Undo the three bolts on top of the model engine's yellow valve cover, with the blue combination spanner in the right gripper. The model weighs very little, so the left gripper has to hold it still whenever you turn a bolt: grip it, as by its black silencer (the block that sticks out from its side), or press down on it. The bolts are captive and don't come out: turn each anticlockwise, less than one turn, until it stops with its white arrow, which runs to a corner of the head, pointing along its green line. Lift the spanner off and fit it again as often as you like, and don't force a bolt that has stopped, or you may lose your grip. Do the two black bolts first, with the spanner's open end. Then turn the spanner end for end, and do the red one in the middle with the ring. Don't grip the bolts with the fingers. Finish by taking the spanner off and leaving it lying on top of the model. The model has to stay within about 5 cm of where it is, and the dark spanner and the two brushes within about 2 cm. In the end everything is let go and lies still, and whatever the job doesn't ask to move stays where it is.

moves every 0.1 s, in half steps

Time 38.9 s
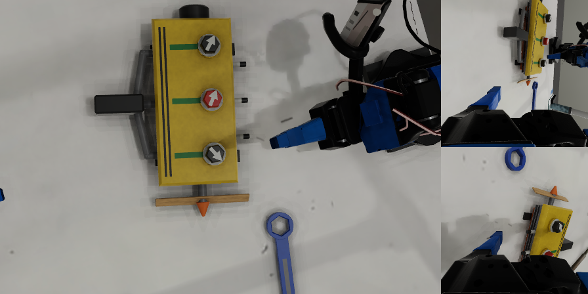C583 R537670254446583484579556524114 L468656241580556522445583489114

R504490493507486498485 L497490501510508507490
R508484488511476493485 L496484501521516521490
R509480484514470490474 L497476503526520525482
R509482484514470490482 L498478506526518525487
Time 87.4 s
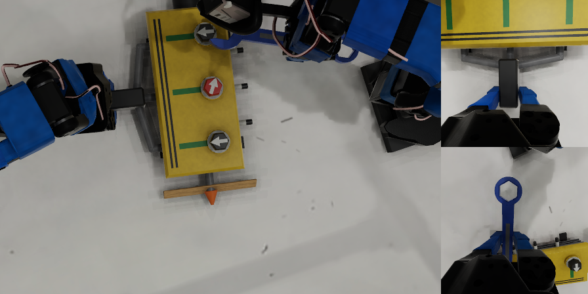C583 R537662276499600501511499599014 L491675263522597514488489599020

R482488459500520500490
R483496461500518500490
R480500452499524497490
R479500454499520497490
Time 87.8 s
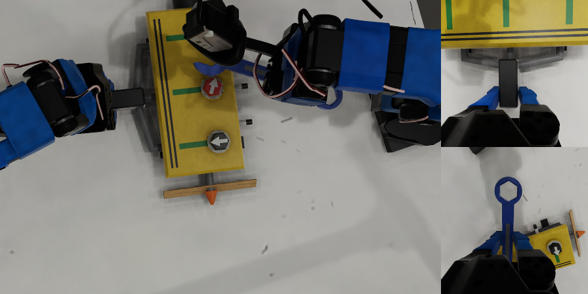C583 R532661267499600501527500596014 L491675263522597514488489599020

R486500472500512500490
R491500476500512500490
R491500476500516500490
R490500478500514500490
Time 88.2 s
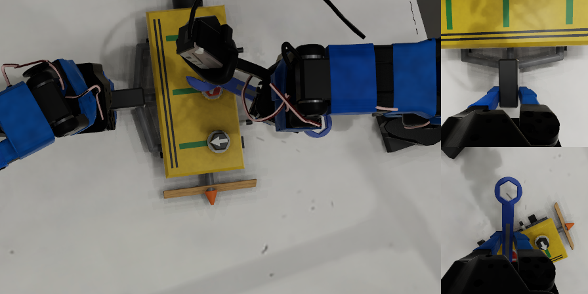C583 R530661261499600500537500593014 L491675263522597514488489599020

R491500482501512498490
R492500485500508500490
R493500487500508500490
R499500491501506498490
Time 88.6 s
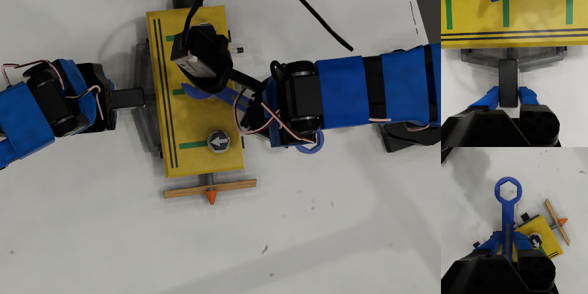C583 R528661258499600500543500590014 L491675263522597514488489599020

R499498496500546500490
R500500500500588500490
R504502501501600498490
R504500499501598498490
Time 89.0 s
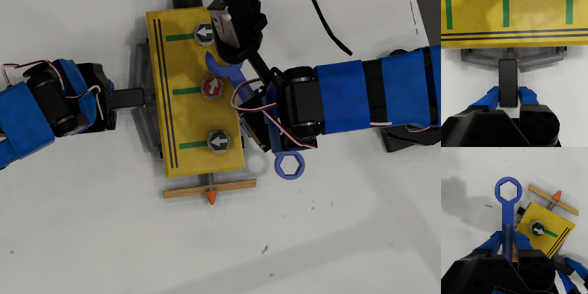C583 R528661258499600500588501548014 L491675263522597514488489599020

R503500499500598500490
R502500501500598500490
R502500501500600500490
R503498499500598500490
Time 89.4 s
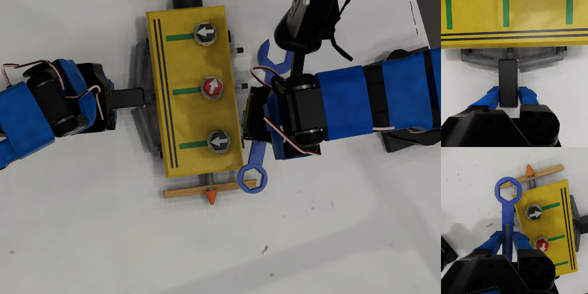C583 R527661257499600500597501475014 L491675263522597514488489599020

R503500499500598500490
R502502501501598498490
R502500501501600498490
R503500499500598500490
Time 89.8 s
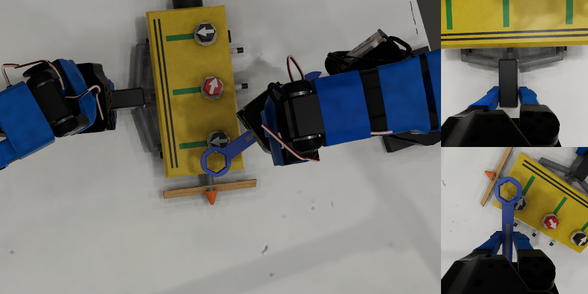C583 R527661257498600499553500415014 L491675263522597514488489599020

R503500499501598498490
R502500501501600498490
R502500501501600498490
R502500501501598498490
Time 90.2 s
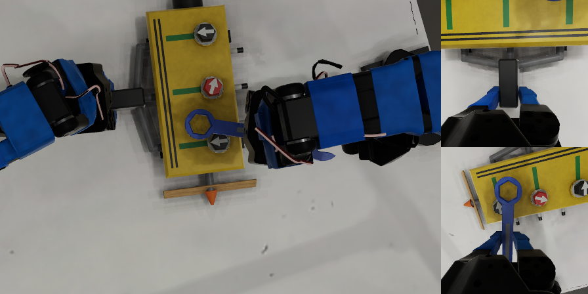C583 R527661257498600499481499402014 L491675263522597514488489599020

R502500501501598498490
R504500501501600498490
R504506501501568498490
R501512503501538498490
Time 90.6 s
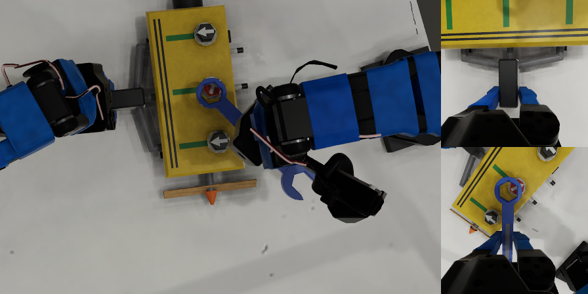C583 R527661257498600499431498428014 L491675263522597514488489599020

R501512504501522498490
R501508503500510500490
R501504503
hold
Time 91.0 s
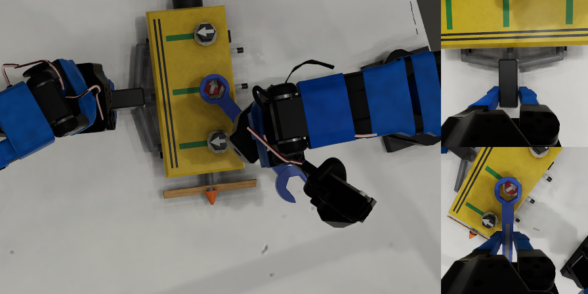C583 R527663257499600500426499432014 L491675263522597514488489599020

hold
hold
R500502506
R501502511
R501506509
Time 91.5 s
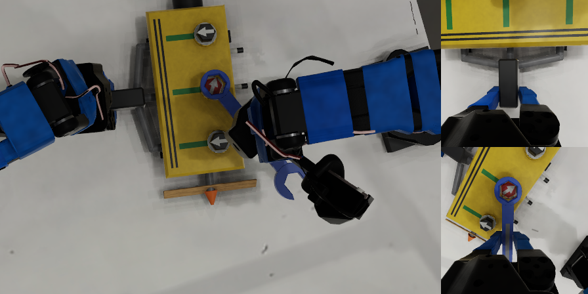C583 R528663259499600500425499434014 L491675263522597514488489599020

R501510503
R500508500
R500506500
R499506497
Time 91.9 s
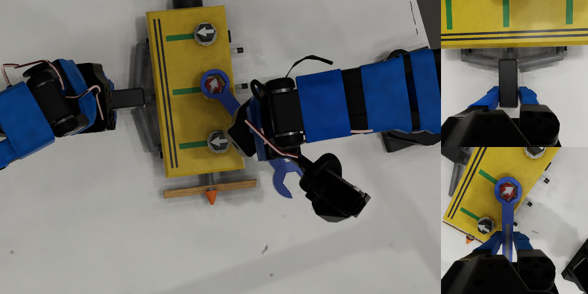C583 R528665259499600500424499435014 L491675263522597514488489599020

R499506497
R501506498
R502508501
R500504500
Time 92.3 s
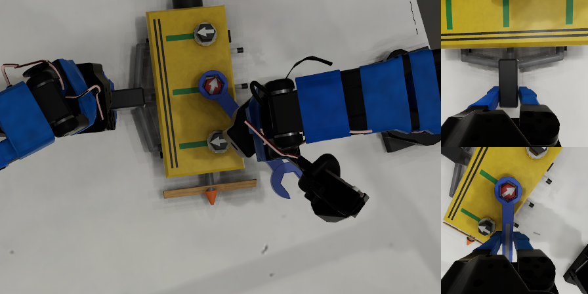C583 R527666259498600499425498434014 L491675263522597514488489599020

hold
hold
hold
R505504506501486498490
R509508511501474498490
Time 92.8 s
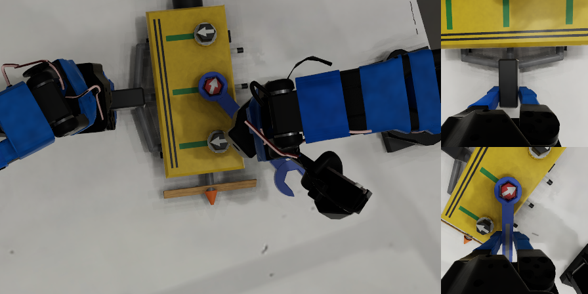C583 R528666259500600500429500429014 L491675263522597514488489599020

R510504516500468500490
R510498516499466502490
R507498517499466502490
R507500517499466502490
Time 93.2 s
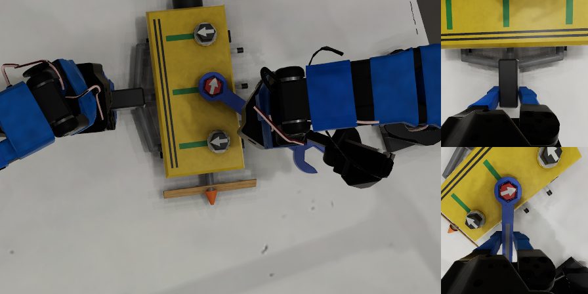C583 R530667262500600500449500414014 L491675263522597514488489599020

R507500519500466500490
R505498518500464500490
R502498520500466500490
R504500520500466500490
